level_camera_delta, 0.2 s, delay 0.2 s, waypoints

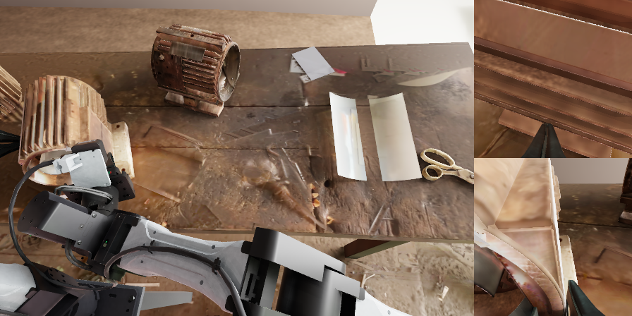R -289 456 236, -30 28 91, 96 11 27, 19. L -446 422 263, 60 65 46, 61 -1 -80, 0. Camera 554, -5 89 46, 100 5 0

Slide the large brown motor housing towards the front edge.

R521478502508511495481 L526496503500504491500
